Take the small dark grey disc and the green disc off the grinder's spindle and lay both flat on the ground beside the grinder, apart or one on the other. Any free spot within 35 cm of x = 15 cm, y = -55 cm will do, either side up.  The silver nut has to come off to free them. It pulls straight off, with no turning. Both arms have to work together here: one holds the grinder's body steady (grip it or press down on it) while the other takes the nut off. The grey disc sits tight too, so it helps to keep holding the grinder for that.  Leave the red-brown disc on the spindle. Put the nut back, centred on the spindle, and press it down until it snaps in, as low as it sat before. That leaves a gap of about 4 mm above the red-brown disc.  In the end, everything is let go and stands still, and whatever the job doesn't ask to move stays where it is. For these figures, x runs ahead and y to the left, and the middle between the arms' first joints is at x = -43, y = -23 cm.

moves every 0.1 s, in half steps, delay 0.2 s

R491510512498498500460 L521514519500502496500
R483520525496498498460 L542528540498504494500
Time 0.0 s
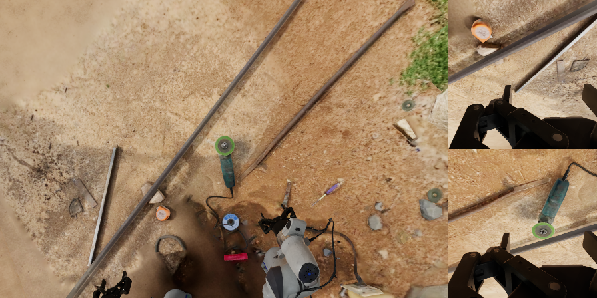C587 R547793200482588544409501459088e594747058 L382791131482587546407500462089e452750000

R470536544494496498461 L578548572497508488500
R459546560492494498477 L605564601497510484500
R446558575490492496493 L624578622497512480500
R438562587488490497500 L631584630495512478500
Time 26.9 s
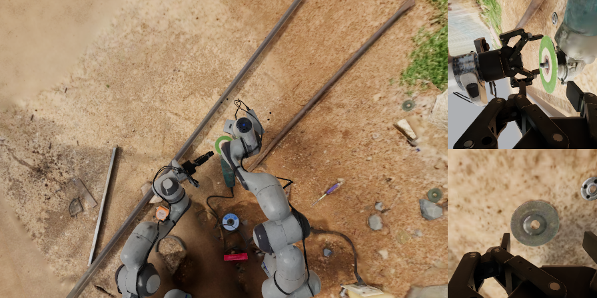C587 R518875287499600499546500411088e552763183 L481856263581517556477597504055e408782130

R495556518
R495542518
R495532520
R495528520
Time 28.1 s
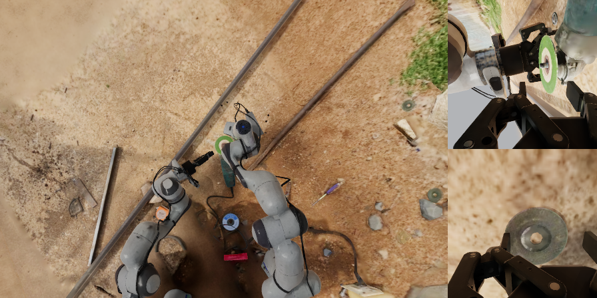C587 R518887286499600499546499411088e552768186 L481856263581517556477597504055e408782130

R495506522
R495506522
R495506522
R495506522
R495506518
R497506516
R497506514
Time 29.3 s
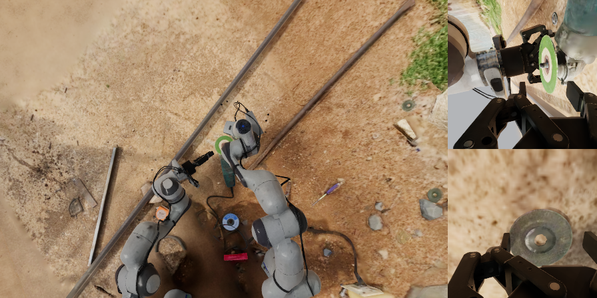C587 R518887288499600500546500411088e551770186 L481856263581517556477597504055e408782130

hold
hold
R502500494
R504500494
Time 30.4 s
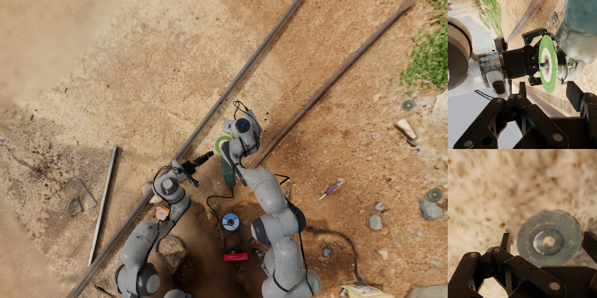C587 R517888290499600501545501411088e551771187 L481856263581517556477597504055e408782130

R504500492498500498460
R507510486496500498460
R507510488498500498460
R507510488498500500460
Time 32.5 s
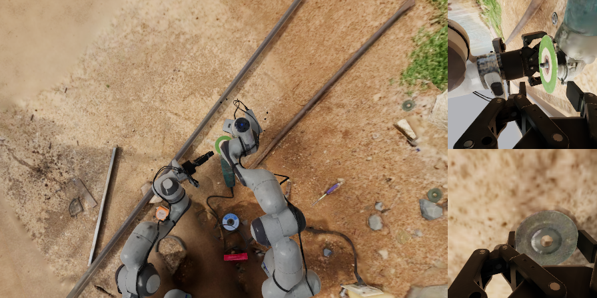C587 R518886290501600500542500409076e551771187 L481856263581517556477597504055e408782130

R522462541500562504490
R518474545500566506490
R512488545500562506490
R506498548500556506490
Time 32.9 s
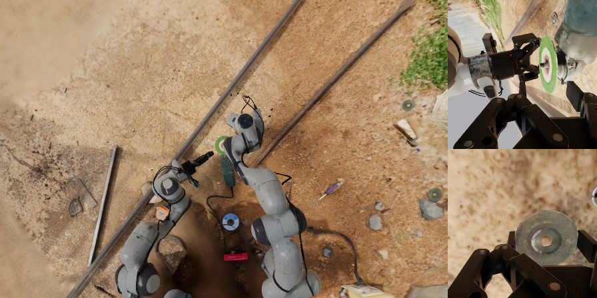C587 R523880294503600500518500402076e551771187 L481856263581517556477597504055e408782130

R498510540500540506490
R492514532502528506490
R487518523502516508490
R487518517502508508490
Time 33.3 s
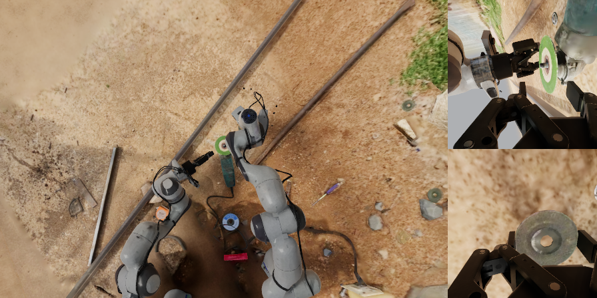C587 R527882299503600500490500401076e551776189 L481856263581517556477597504055e408782130

R487514515502504508490
R487514515502504508490
R487506517502504508490
R487502517504504508490
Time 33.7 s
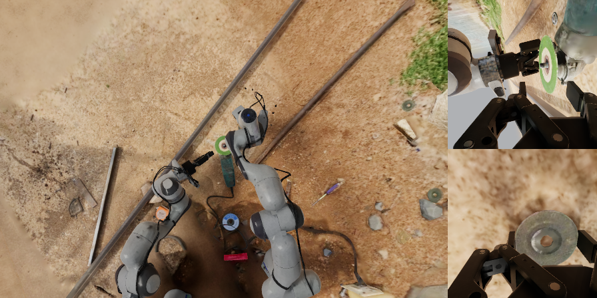C587 R527885299503600499488499401076e551779190 L481856263581517556477597504055e408782130

R500500500500500500490
hold
hold
hold
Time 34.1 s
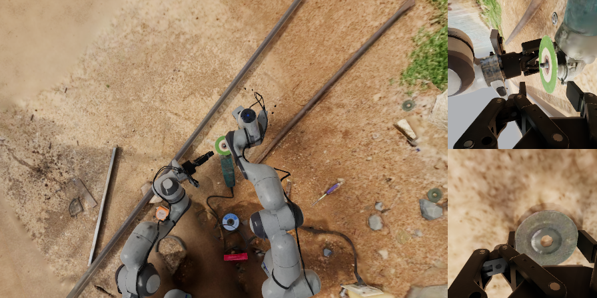C587 R527887299504600498487499401076e551780190 L481856263581517556477597504055e408782130

R500500500500500500514
R500500500500500500512
R500500500500500500512
R500500500500500500509
R500496502
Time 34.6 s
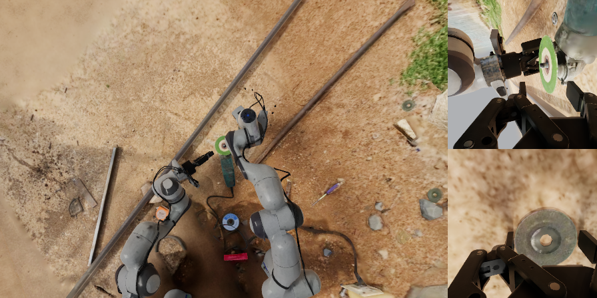C587 R527887298504600498487499401084e551780190 L481856263581517556477597504055e408782130

R500492504
R500492504
R500492504
R500492504
R500492504
R498492504
R493470512502516504500
R487446519504530510500
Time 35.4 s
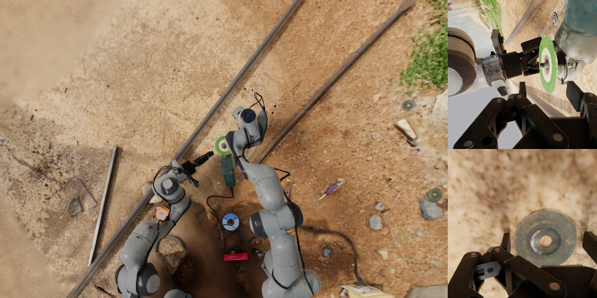C587 R527887299504600498487499401088e551781190 L481856263581517556477597504055e408782130

R490432508504542508465
R496428492500546508465
R512440457498552508466
R522458427496556506482
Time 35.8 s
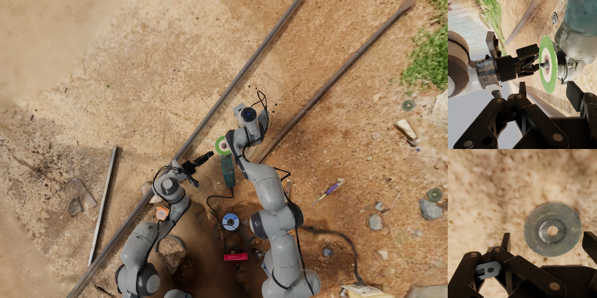C587 R526880302503600502471502404071e551778189 L481856263581517556477597504055e408782130

R535478398496560506500
R540488382498562506500
R544492374498560506500
R544490370498560506500
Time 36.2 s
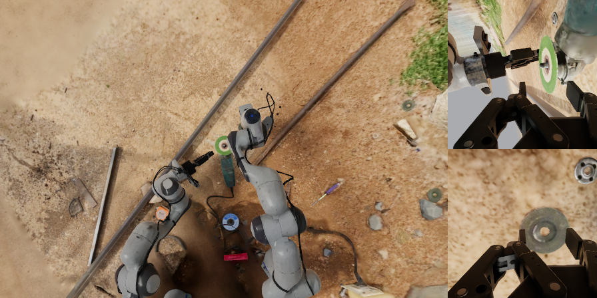C587 R530876296503600501444502417053e551768185 L481856263581517556477597504055e408782130

R536488382498550506500
R527488397500542506500
R514490423500526506500
R503492446500516506500
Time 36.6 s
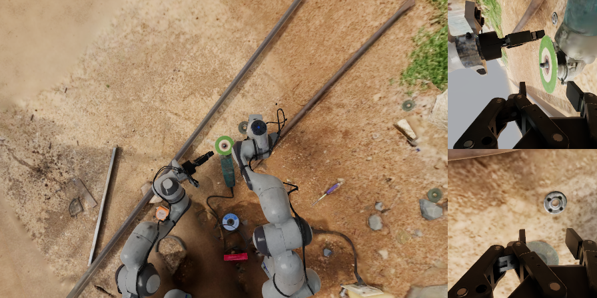C587 R536876284503600500426502433053e552757180 L481856263581517556477597504055e408782130

R496494464500508506500
R493494474500504506500
R491496480502504506500
R491494480502502506500
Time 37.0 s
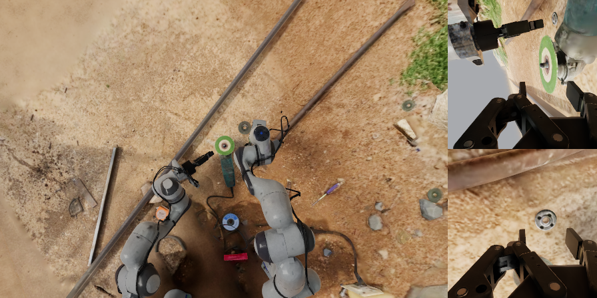C587 R538875279503600499421502439053e553752176 L481856263581517556477597504055e408782130

R491494480502502506500
R493494480502502506500
R493494480502502506500
R493494480502502506500
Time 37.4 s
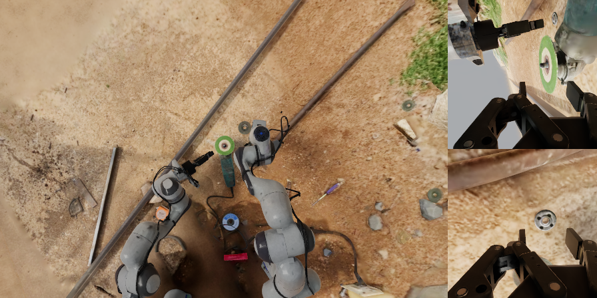C587 R538876279503600499421502439053e553752176 L481856263581517556477597504055e408782130

R493492480500502506500
R491492480500502506500
R491492480500502506500
R491492480500502506500
R491508476500502508500 L506514502498500498485
R493522470500502508500 L512526505496502498485
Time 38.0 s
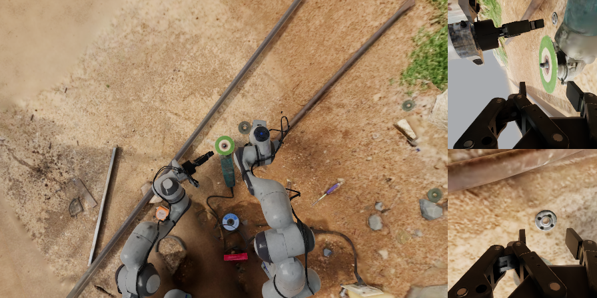C587 R539876279503600500421502439053e553752176 L481856263581517556477597504055e408783130

R495536470502502508500 L518536509494502498485
R497544470502500508500 L523540513494502498500
R495538476502500508500 L523532519
R491530482502498506500 L519522525
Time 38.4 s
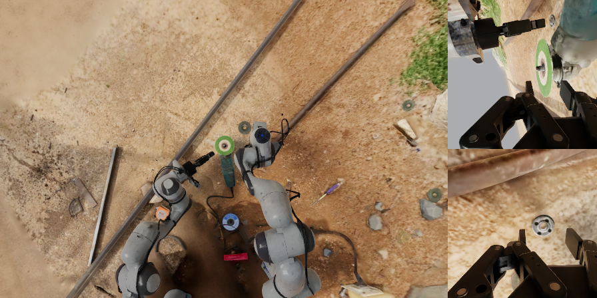C587 R538879276501600500419501441053e553752176 L482859262581517556477597503040e409784131

R489524489502496506500 L517514527
R488522493500496506500 L515510527
R488524495500496506500 L515510527
R488526499500496506500 L515510527
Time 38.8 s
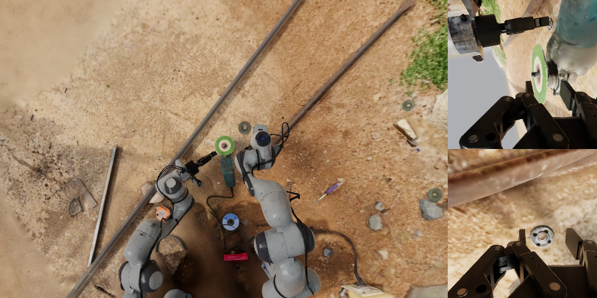C587 R539882274501600500419501442053e552752176 L485862263581517556478598502040e410787132

R488524499502496506500 L513510523
R488520501502496506500 L509510522
R488516501502496506500 L505510518
R490512498500496506500 L501510516494500502500
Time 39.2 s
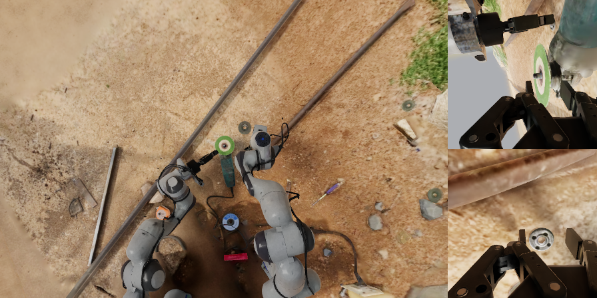C587 R539884274501600500418500442053e552752176 L487862264581516556479598503040e412788132

R490512498500496506500 L501510514494500502500
R490512498500496506500 L501510514494500502500
R490512498500496506500 L503510514
R490512498500496506500 L503510514
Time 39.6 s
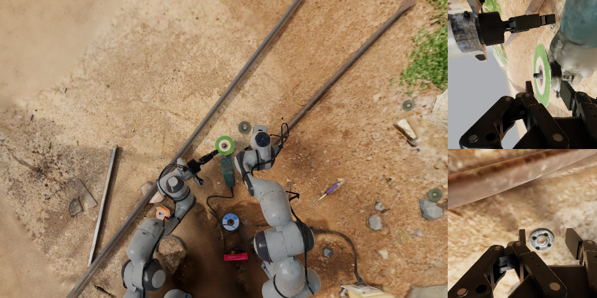C587 R539884274501600500418500442053e552753176 L487862265581516556479598502040e413788133

R490512498500496506500 L503510514
R492510500502496504500 L503510514
R496508500 L503510512
R498504500 L502506510
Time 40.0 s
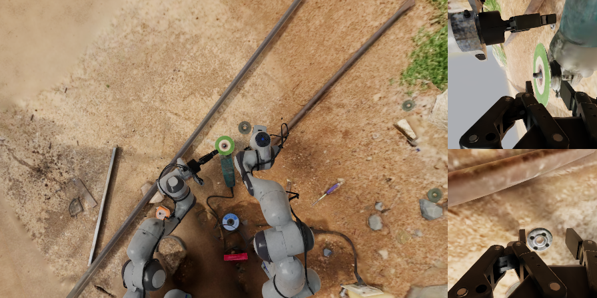C587 R538885274499600500419499441053e552753177 L487862265581517556479598501040e413789133

L500504506
L498504504
L498502502
hold
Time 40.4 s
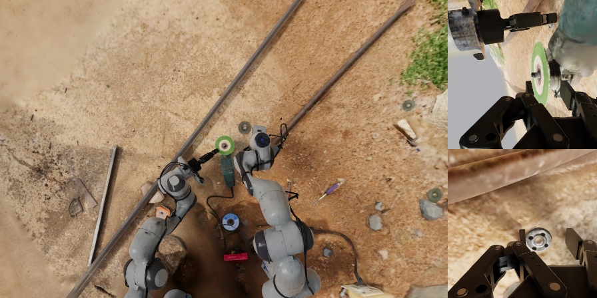C587 R537886274499600501419500441053e552753177 L487863266581518556478598500040e415790133

hold
hold
hold
R500484498 L500502500500502500460
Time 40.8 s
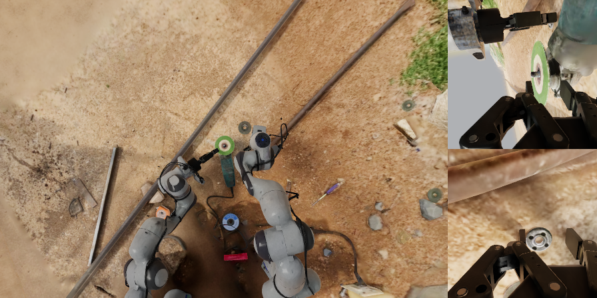C587 R538886274499600501420499441053e552753177 L487863266581518556478598500040e415790133

R500470498 L500502500500502500460
R502460498 L500500500500502500461
R502452496 L500500500500500500476
R504460492 L502498500500500500491
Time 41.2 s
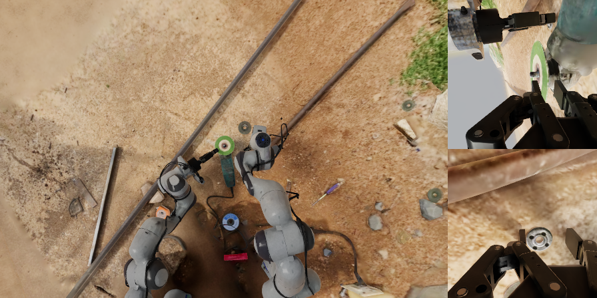C587 R538885274498600501420499441053e553753177 L487863266581519555478597500017e415790133

R505472488
R507486484
R507496484
R505500486
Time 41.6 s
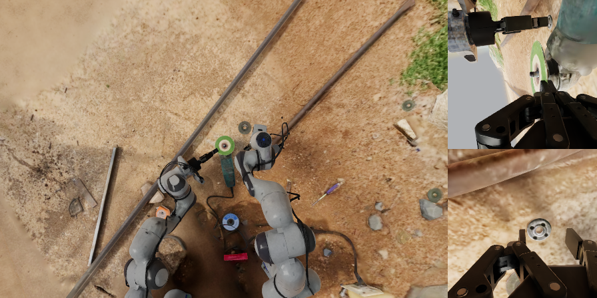C587 R537881275498600503420500441053e553751176 L487863266581519555477597500002e415790133

R505500488
R504502492
R504504492
R504506494
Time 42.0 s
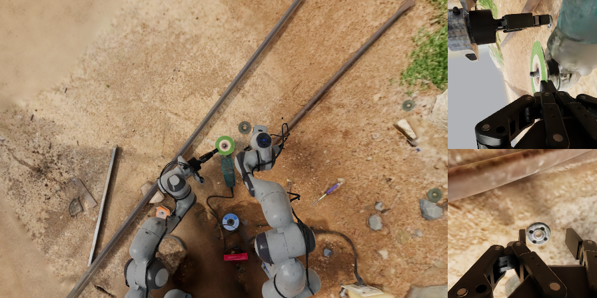C587 R538882274498600502419499441053e553751176 L487863266581519555477597500002e415790133

R502508496
R502510498
R502512500
R500516502
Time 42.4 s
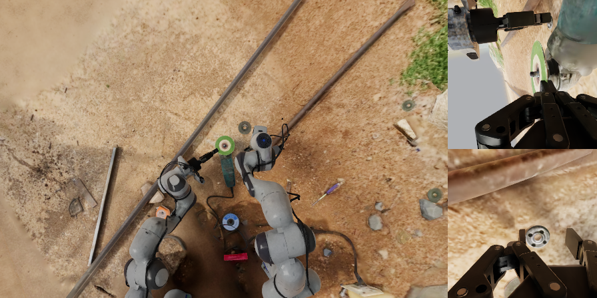C587 R538883273498600501419499441053e553751176 L487863267581519555477597500002e415790133

R500518504
R500514504
R500510504
R500506506
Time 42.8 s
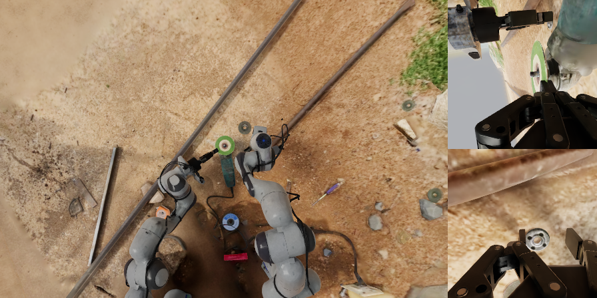C587 R538884273498600501420499441053e553752176 L488863267581519555477597500002e415790133

R500504506
R500504506
R500504506
R500504506
R500504506
R500504506
R500502506
R500500506
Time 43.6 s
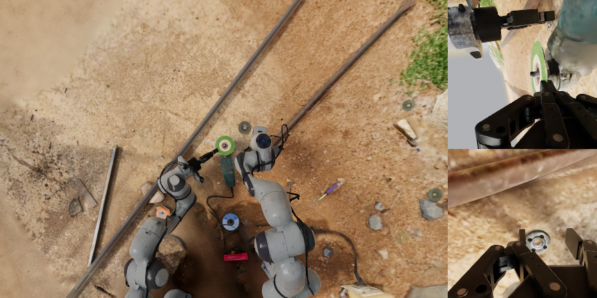C587 R538885273498600501420499441053e553752176 L488863267581519555477597500002e415790133

R498500506
R498500506
hold
hold
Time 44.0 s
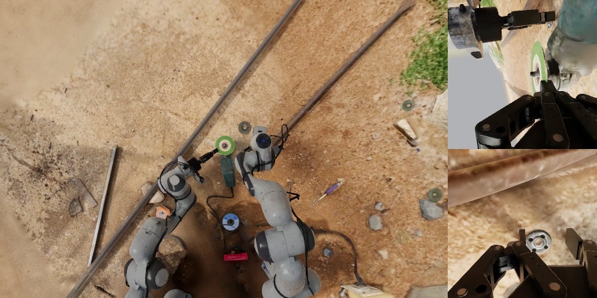C587 R538885273498600501419499441053e553752176 L488863267581519555478597500002e415790133

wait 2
R500484500 L500490498
R500470498 L502478496
R502462496 L502466496
R504456492 L504456494
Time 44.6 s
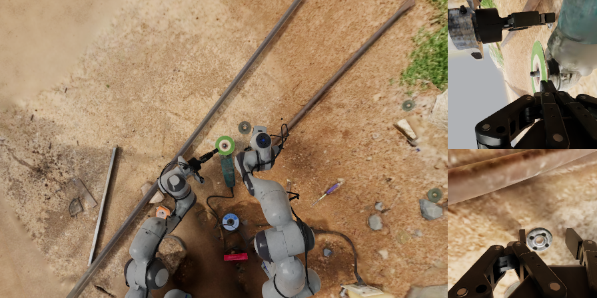C587 R538885274498600501420499441053e553753177 L488863267581519555478597500002e415790133

R505462488 L506438494
R507468484 L508426492
R509480482 L505412484
R509488482 L501404476
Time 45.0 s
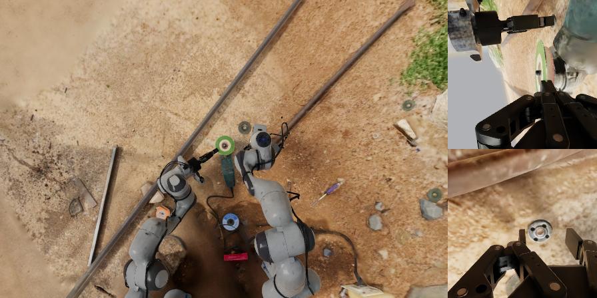C587 R537882276498600502420499441053e553752176 L488860267581519555477597500001e415787133

R507494482 L475424445
R507496482 L450450418
R507500482 L425476392
R507504482 L412488376498504502499
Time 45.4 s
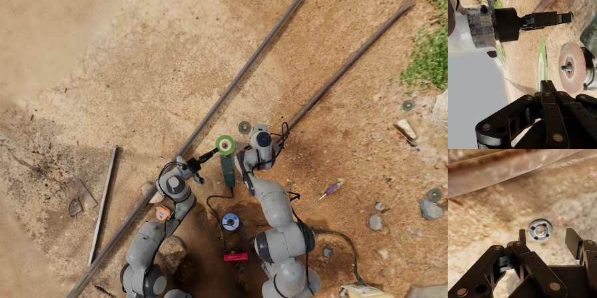C587 R537882276498600502420499441053e553752176 L487849266580519556477597499001e413779130

R507508482 L409494362496506502499
R507510482 L409492354492506504499
R505512482 L415500356490506506499
R505512484 L421510358488506509499
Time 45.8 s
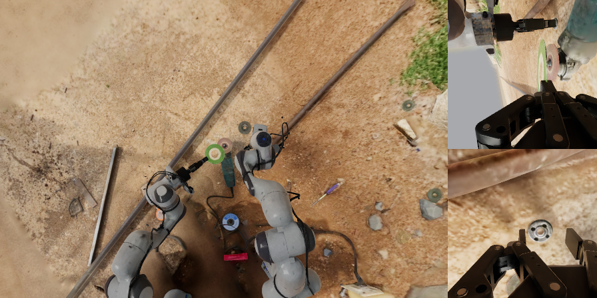C587 R537882275498600502420499441053e553752176 L473850253579522557477597494001e403769123

R505510486 L442532383488506509499
R503510488 L461554404486506507499
R504508490 L487574437488508507499
R504504492 L504586462490508504499
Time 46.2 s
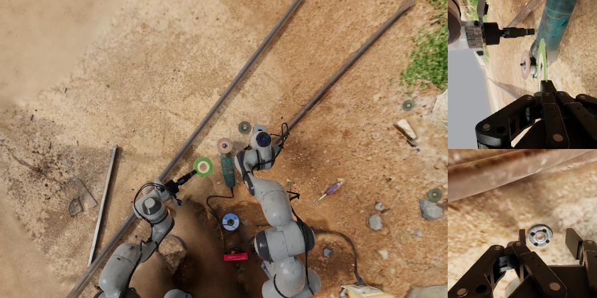C587 R538884274498600501419499441053e553753177 L458855236578531555472595486001e397759114

R504502492 L515578481494508502499
R502500494 L522572493496508502499
R502500494 L522556501500508502499
R502500494 L518540509504508502499
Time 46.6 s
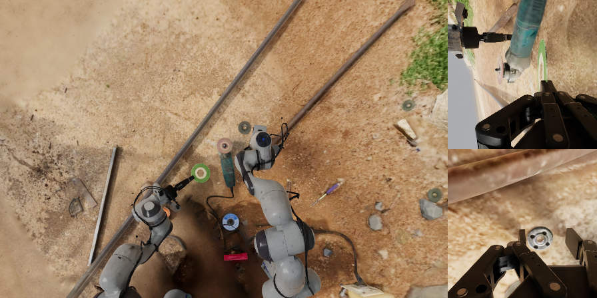C587 R538885274498600500419499441053e553753177 L455868229577537553470593478001e396760114

R502500494 L515528515506508502499
R504500494 L513524515508508502499
R504500494 L513518513508510502499
R504500492 L515512513508510502500
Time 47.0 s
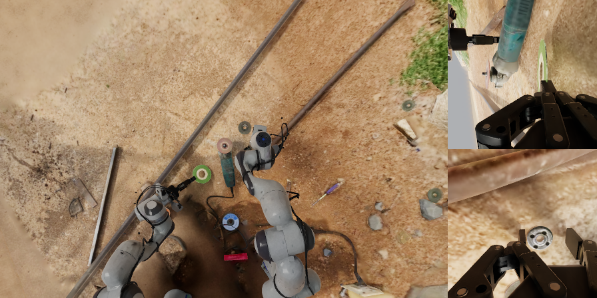C587 R538885274498600501420499441053e553753177 L456874228577538552470592475001e396763117

R504500492 L515506511508510502539
R504500492 L515502511508508502539
R504500492 L515502511508508502539
R504500492 L515502511508508502526
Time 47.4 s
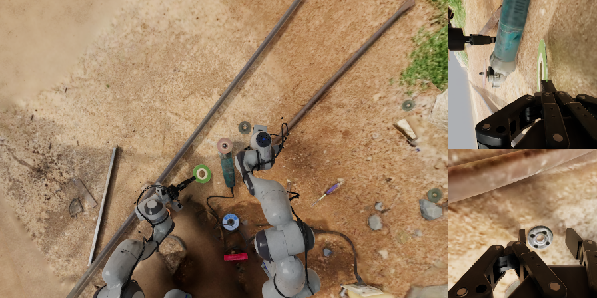C587 R538885274498600501420499441053e553753177 L456876229577539551470592476008e396764117

R504500492 L502502502508508502514
R502498494 L490502494508508502500
R502496496 L479500487508508500500
R500494496 L473496479508510500500
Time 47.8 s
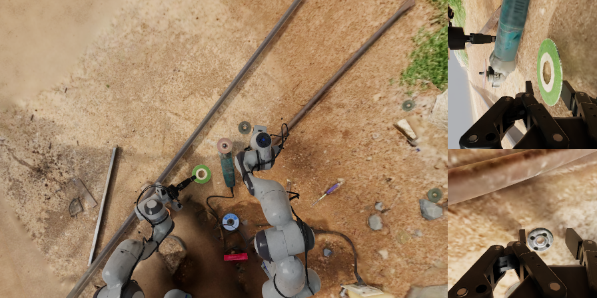C587 R538886274498600501419499441053e553753177 L455876229576539552470592475040e396764117

R500492498 L479470477510510500500
R500494498 L487448475508512498500
R500492498 L519418479508516506540
R500492498 L545394482505520516540
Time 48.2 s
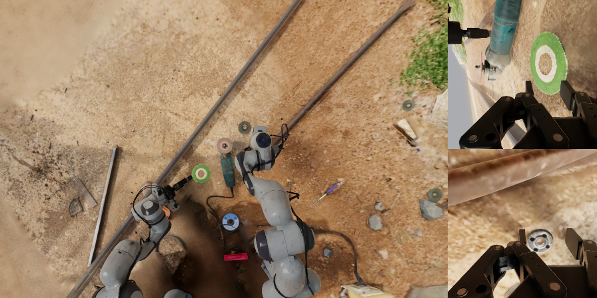C587 R538886274498600501419499441053e553753177 L449876228576539553470592476040e395763116

R500492498 L590402490502526532540
R500492498 L620424496498530546536
R500494498 L640450501497532556523
R500494498 L649466507497532560511
